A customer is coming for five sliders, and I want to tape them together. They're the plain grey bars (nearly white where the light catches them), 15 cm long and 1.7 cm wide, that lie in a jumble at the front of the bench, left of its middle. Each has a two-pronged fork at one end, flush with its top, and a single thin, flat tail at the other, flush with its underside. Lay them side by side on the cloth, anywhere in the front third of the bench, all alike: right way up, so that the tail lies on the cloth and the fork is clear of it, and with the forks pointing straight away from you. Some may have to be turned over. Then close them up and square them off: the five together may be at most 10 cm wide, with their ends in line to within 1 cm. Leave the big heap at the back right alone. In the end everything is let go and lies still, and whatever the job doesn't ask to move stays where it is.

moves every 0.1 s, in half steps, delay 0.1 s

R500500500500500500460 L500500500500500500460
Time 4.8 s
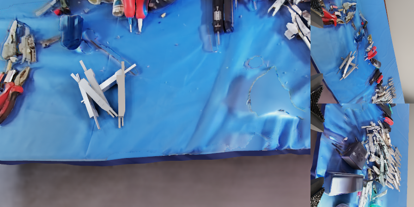C558 R544650295493560579600504506082e519633177 L350612306546558567583500444082e341622208

R500500500500500500460 L500500500500500500460
R500500500500500500460 L500500500500500500460
R500500500500500500460 L500500500500500500460
R500500500500500500476 L500500500500500500475
R500500500500500500486 L500500500500500500486
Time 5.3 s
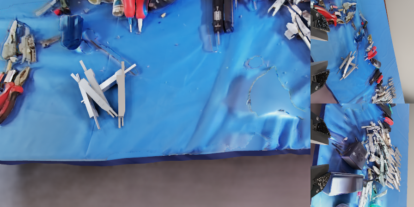C558 R544650295493560579600504506030e519633177 L350612306546558567583500444031e341622208

R500500500500500500494 L500500500500500500494
hold
hold
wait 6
L498500502e498498500
L495500505499504504500e490492502
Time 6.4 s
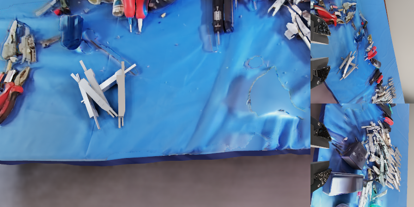C558 R544650295493560579600504506025e519633177 L350612306546558567583500444026e339621208

L490498510498506511500e479484506
L489498518498510514500e469474509
L488498524497514519500e462466513
L485500529496516523500e452456518
L484498535495520529500e449446523
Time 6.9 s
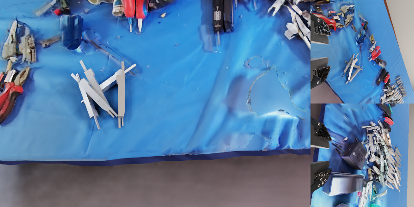C558 R544650295493560579600504506025e519633177 L347611311543566562576511436026e332614211

L485500541493524532500e445436532
L488500547494528534500e446428538
L493502552492530536500e447422546
L500506557490532536500e451416557
L507510562490536538500e459410566
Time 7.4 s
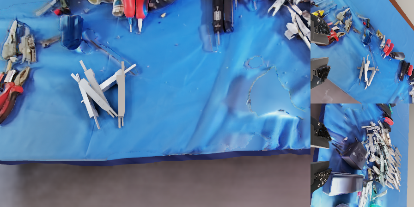C558 R544650295493560579600504506025e519633177 L345610326533582546547528417026e319593225

L513516565489538541500e468408575
L522520565487542541500e478406585
L532526566487544541500e491406591
L538534565487546541500e505410597
L547544561484548539500e520416604
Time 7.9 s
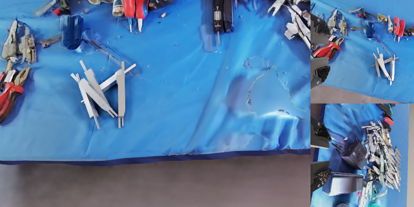C558 R544650295493560579600504506025e519633177 L351614341517594530505530405026e316573244

L555552557484550539500e533424608
L564556552484552537500e547434609
L566558543484552537500e562440609
L572562538484552535500e573452607
L576572527481552534500e585464603
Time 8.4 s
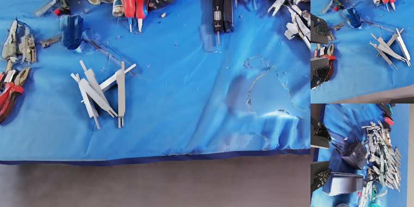C558 R544650295493560579600504506025e519633177 L370629355492599513448507415026e331556274

L579576521483552529500e594476595
L579576513482552527500e598486586
L578574505482550527500e605496579
L579572496482548525500e607504569
L577570489482546523500e606512559
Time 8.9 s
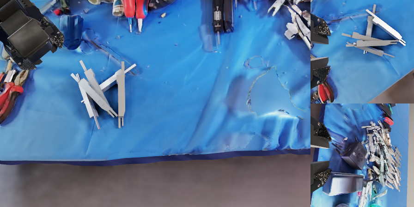C558 R544650295493560579600504506025e519633177 L392646357473596507417480448026e355552293

L575566485483544521500e602516547
L572562481485540519500e596520536
L565556477487536517500e588520527
L559550476488534512500e578520519
L551542477490530512500e569520512
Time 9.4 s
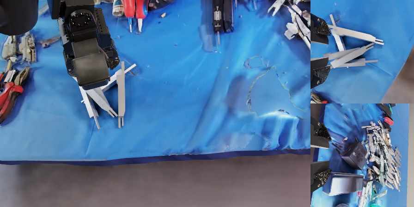C558 R544650295493560579600504506025e519633177 L408659353462592507409464479026e376556302

L541536481492524510500e558518508
L535530482493518507500e548516506
L524520486495512505500e533512502
L514512489496508503500e518508501
L504506497e508504501
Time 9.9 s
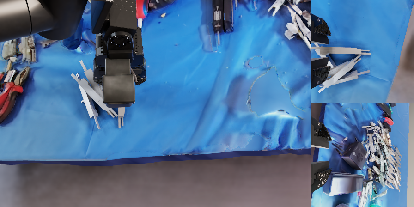C558 R544650295493560579600504506025e519633177 L416665349458590508409458495026e387559303

hold
hold
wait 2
L494512499e502506500
L484532501500500502500e500518502
L478536502e502522502
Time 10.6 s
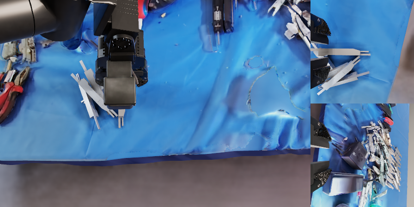C558 R544650295493560579600504506025e519633177 L414669349457590508410457495026e388560304

L487522498e502514502
L496504501
hold
hold
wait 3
L500500500500500502474
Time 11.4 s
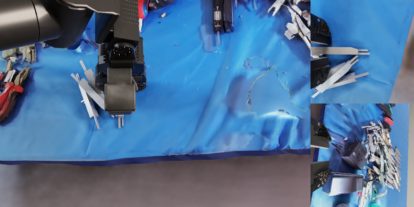C558 R544650295493560579600504506025e519633177 L413670349457590508410457495026e388562304

L500500500500500502474
L502500500500500500482
L500500500500500500485
L500500500500500500485
L500500500500500500485
L500488500
L500476500
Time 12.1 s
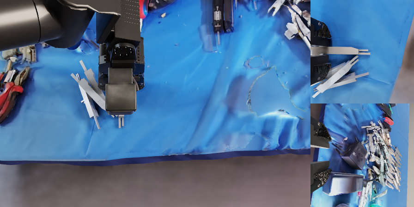C558 R544650295493560579600504506025e519633177 L413670349456589508410456495016e387561304

L500468502
L502466502
L502474502e484498499
L504474501e482500499
L504474497
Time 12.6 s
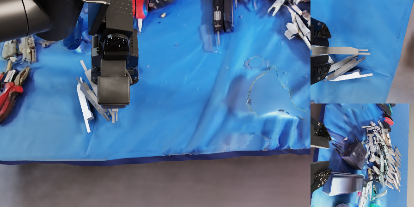C558 R544650295493560579600504506025e519633177 L413663349456589508410456495016e385558303

L504470497
L502466502
L504472501
L502484502
L502494500
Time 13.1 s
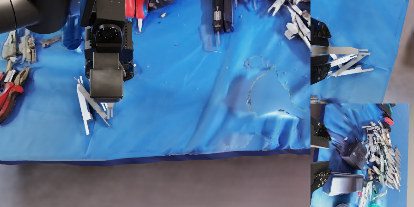C558 R544650295493560579600504506025e519633177 L413657349456589508410456495016e383556303

hold
hold
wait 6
L502500500500498498490e500502500
L504504497499490496490e498504500
L509508492497482492490e498508500
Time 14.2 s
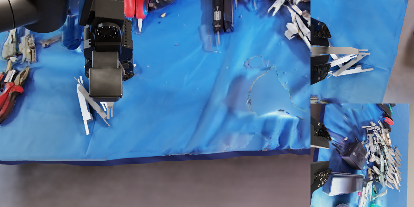C558 R544650295493560579600504506025e519633177 L414657348458590506410458491016e382557303

L512512488494474489490e496512501
L516516485494464487490e494516501
L520518484491456485490e492518501
L521518482489450484490e492520501
L521518480487442484490e488522500
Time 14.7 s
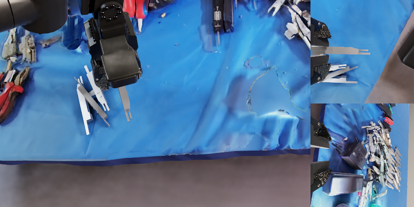C558 R544650295493560579600504506025e519633177 L419661344472595485414468459016e381560303

L521518478485436484490e486524500
L522516476481432483490e486526500
L522514476477430484490e486528500
L520512476471426487490e486530498
L520510472468424489490e486532498
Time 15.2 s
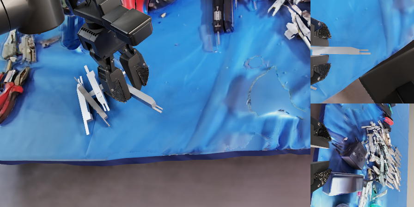C558 R544650295493560579600504506025e519633177 L425663338504590457451464421016e377566303

L519506470464424490490e483530497
L523498468460426491490e483530497
L523494470454426492490e485530496
L525486469450430492490e485530495
L523480472450434492490e483530495
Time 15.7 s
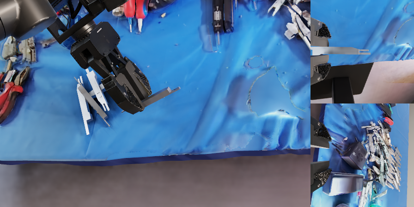C558 R544650295493560579600504506025e519633177 L431660329546566441502433426016e373573302

L526472475448438491490e483528493
L525466481445442489490e484528493
L524460488447448487490e486526492
L521456492449454487490e484524493
L518452499451458486490e486522492
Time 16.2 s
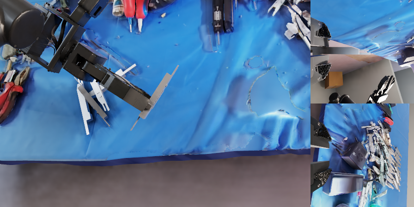C558 R544650295493560579600504506025e519633177 L438648325579531448519406472016e369579300

L517450503453464486490e488520492
L512454508457470487490e491520493
L510456508463474486490e489516494
L504462511469478487490e487512494
L500470510476484490490e491510495
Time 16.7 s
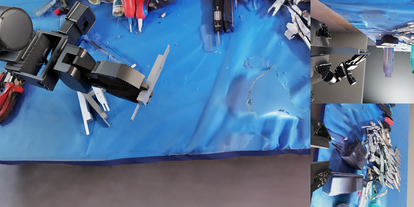C558 R544650295493560579600504506025e519633177 L441637327592506461510401507016e367582299

L499478508483488493490e493508497
L499488506489492496490e495506497
Le498504498
hold
hold
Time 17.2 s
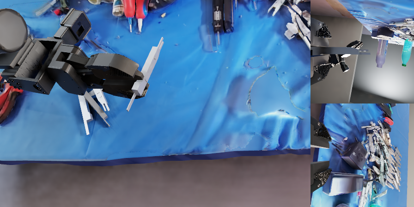C558 R544650295493560579600504506025e519633178 L441633328594500466506401516016e366584299

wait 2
R501498506502500498500e500500502
R500494524505498493500e506502509
R498488549510494486500e512506520
R492478572513490480500e518508531
R479472591518486475500e521508541
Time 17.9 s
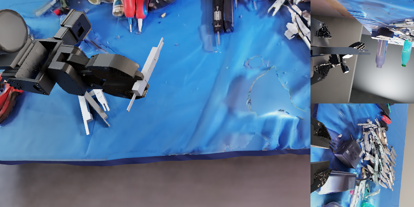C558 R545648304497556583599494508025e521634181 L441634328594500466506401516016e366584299

R466462607523482470500e524508547
R449456612524478463500e527506552
R427448618527474459500e530504558
R400444615531470456500e531502560
R376444605533466454500e530498558
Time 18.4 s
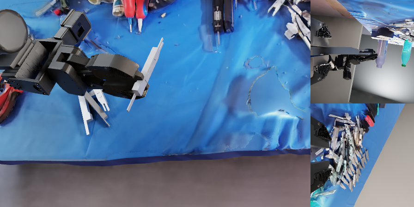C558 R532634333497535594587455520025e528635194 L441634328594500466506401516016e366584299

R351448587532462452500e530496558
R331456566534458451500e530492556
R312470541534454451500e529488552
R307492513532452452500e529486548
R309512489529450456500e528484544
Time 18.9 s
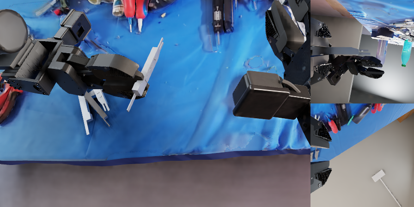C558 R490622348471510595548415523025e536633207 L441634328594500466506401516016e366584299

R324532466523452459500e527484538
R345544450520454464500e524484532
R368550442517458471500e521486525
R401552444512466476500e516488522
R429544453507474483500e513490514
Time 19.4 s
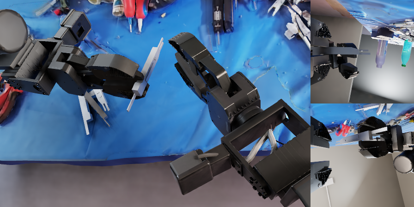C558 R453631336440507579512402518025e541630214 L441634328594500466506401516016e366584299

R461528472504484489500e508494509
R486512490501494496500e503498504
hold
hold
hold
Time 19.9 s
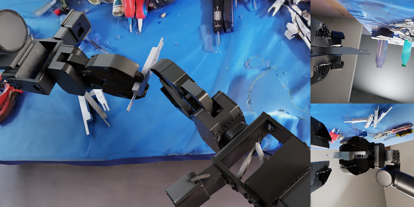C558 R448635333435508575506402517025e542629217 L441634328594500466506401516016e366584299

hold
R492502512e492504512
R477504532e475512533
R470502538498500498500e470512538
R481500522e483506521
R495498507
hold
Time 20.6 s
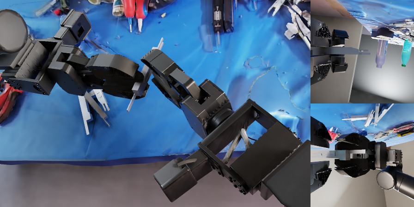C558 R444635338435510575505402517025e538630221 L441634328594500466506401516016e366584299

hold
hold
R500500500500500500475
R500500500500500500475
R500500500500500500483
R500500500500500500487
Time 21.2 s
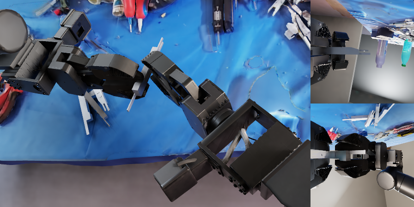C558 R444635338435510575505402518014e538630221 L441634328594500466506401516016e366584299

R500500500500500500487
R500500500500500500487
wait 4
L500500498500500500524
L500500498500500500524
L500500500500500500520
L502500500500500500509
hold
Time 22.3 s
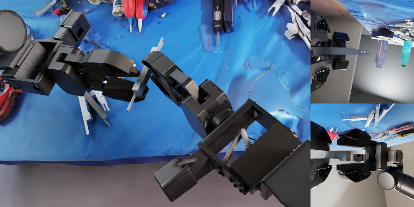C558 R444635338435510575505402518014e539630222 L441634328594500467506402516037e366584298

hold
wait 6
R502500500501496492490e512490508
R511500496503488471490e539466528
R534500496507480448490e568436543
R559498500509482435490e579418547
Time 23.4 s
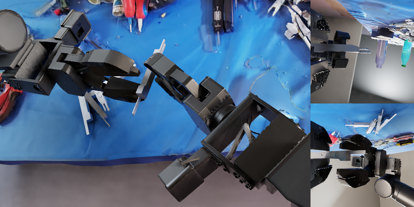C558 R446637337432523570484403517014e544625225 L441634328594500467506402516038e366584298

R572496506508488440490e571416536
R553494503505492461490e546440520
R522494500503496483490e519474507
R504498497
hold
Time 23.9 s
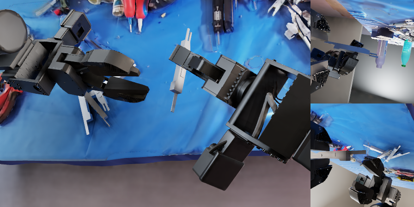C558 R457637338438540567455412511014e555612231 L441634328594500467506402516038e366584298

hold
hold
R497512496499498494490e501496506
R492540491492494479490e498488523
R497576484485488458490e496478545
R513598481483484440490e495464562
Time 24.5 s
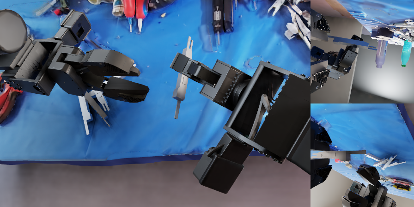C558 R457646336443554562440421514014e555608236 L441634328594500467506402516038e366584298

R548606486485486425490e496448570
R588596493488490417490e496438572
R620572503491492414490e495432566
R634542513495496422490e495436554
R621516518499500437490e495446539
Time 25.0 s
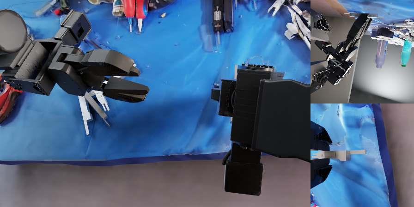C558 R481668334492586550403483515014e554597251 L441634328594500467506402516038e366584298

R580502515501502461490e496464523
R531500505499500484490e498484511
R506500501
hold
hold
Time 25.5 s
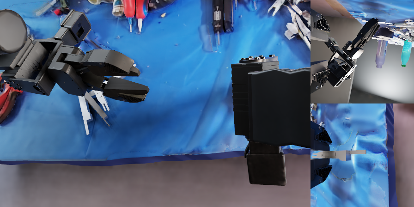C558 R491668336507586550401500515014e554590255 L441634328594500467506402516038e366584298

hold
L498504500502502502500e502498502
L495514497511506506500e502494502
L489530496520510511500e500488502
L481542497529516515500e501482504
L471556499538522522500e501478506
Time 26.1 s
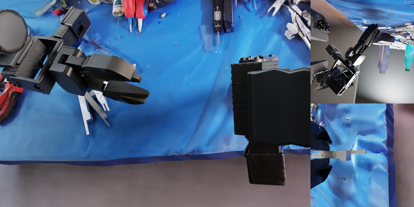C558 R491668336507586550401500515014e554590255 L439640327591512461514401502038e366582299

L466560504547528524500e501472506
L455562512553534525500e499468504
L445560522557540527500e499466504
L438554531561544526500e499462504
L434544542563550524500e496458503
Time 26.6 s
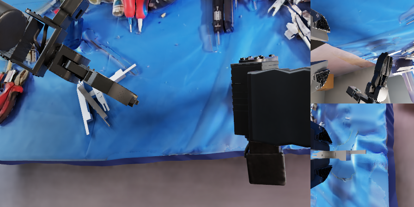C558 R491668336507586550401500515014e554590255 L426657331569553451527418449038e365574300

L429534549561556522500e498458502
L430522553560560520500e498458500
L436512554556564521500e496456499
L440500551552566517500e496456499
L447492546545568516500e495456497
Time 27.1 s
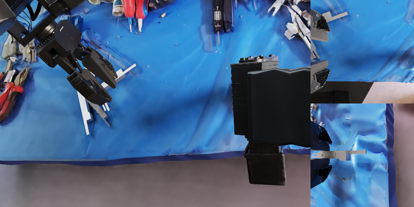C558 R491668336507586550401500515014e554590255 L409664345531587462494461408038e364564300

L450486537539568516500e497458494
L458484528533566515500e497460494
L460482517525564514500e497464494
L463482510520560513500e497468494
L465484506517552513500e495470493
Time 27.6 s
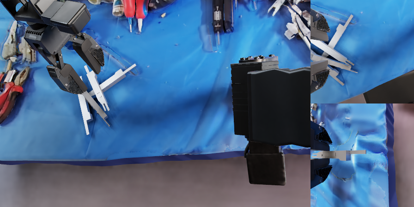C558 R491668336507586550401500515014e554590255 L399660351501598479444483419038e363555299

L469486499510544512500e497474494
L473488499506534509500e497480494
L479490498503524508500e497484496
L486494500503514504500e499488496
L494496501502506502500e500494498
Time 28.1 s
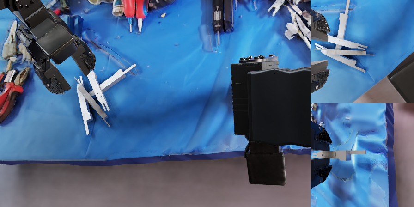C558 R491668336507586550401500515014e554590255 L393658350489598486424483437038e363551298

L494496503
L498498502
L498496502
L498496502
L499496504
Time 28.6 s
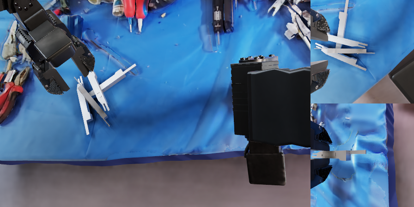C558 R491668336507586550401500515014e554590255 L393658350489598486424483437038e362550297

hold
hold
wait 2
L498506500500500500481
R500502500 L496512499500500500481
R502502498 L495518497500500500485
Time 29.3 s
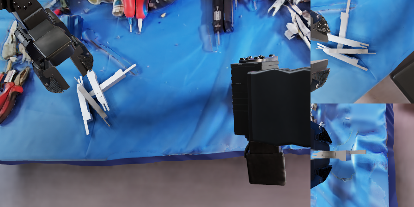C558 R491668336507586550401500515014e554590255 L393659351489598487424483437026e362551297

L495520495500500500493
R502502498 L495516495
R502506500 L495514495
R502508500 L497514494
R500508500 L495516495
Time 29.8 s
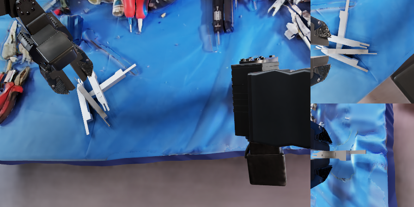C558 R491669336507586550401500515014e554591255 L392661351489599487424483437019e362552298

R500506500 L495514497
R498506500 L495514497
R500506500 L497512496
R500506498 L497512494
R500504498 L497510496
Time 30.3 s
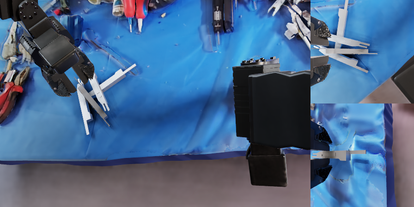C558 R491670336508586550401500515014e553591255 L392663350489599487424483437019e362553298

R498504500 L497510496
R498504500 L497510496
R500506500 L497510496
R500506500 L497510496
R500504500 L497510496
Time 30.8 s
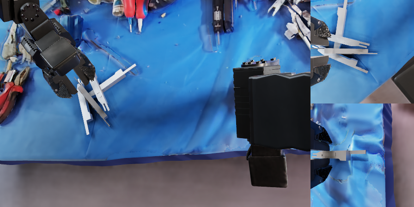C558 R491670336508586550401500515014e553591255 L392665350489599487424483437019e363553298

R498504500 L497510496
R498504500 L497510496
R498504500 L497510496
R500504500 L498510498
R498504498 L496508499
